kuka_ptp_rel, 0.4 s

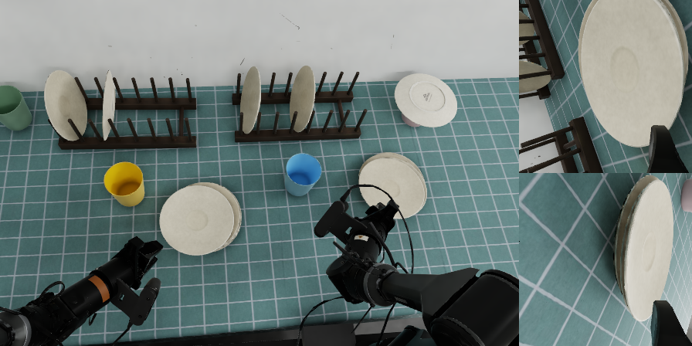R joints 34 87 -15 86 -51 -111, 268 -331 110, 66 -50 -57, 40 -41 82, 28. L joints -36 80 -8 12 -34 82, 216 111 87, 56 -56 -61, -48 38 -79, 28. Camera -1 -6 910, 42 -11 -90, -7 -99 9

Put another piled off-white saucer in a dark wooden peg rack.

R: PTP_REL {A1 0.23, A2 1.55, A3 1.00, A4 -0.42, A5 -0.37, A6 -0.13}
R: GRIP(27.9)
L: PTP_REL {A1 1.07, A2 0.33, A3 1.05, A4 1.50, A5 -1.75, A6 1.88}
L: GRIP(27.8)
